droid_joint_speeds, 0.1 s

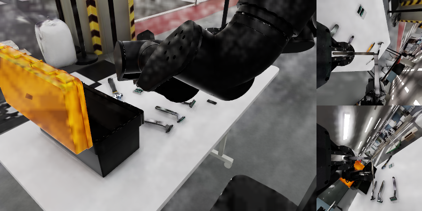R joints 29 -28 18 -119 -150 12 -5, 351 -42 264, 76 64 -12, -55 53 -65, 15. L joints -20 31 -39 -87 29 35 -50, 381 14 129, 1 -86 -51, -83 -29 48, 12. Camera -36 663 544, 51 -65 -57, -79 -62 0

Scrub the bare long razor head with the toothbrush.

[0.00, 0.00, 0.00, 0.00, 0.00, 0.00, 0.00, 1.00, -0.07, -0.07, 0.04, -0.06, 0.06, 0.12, 0.08, 0.92]
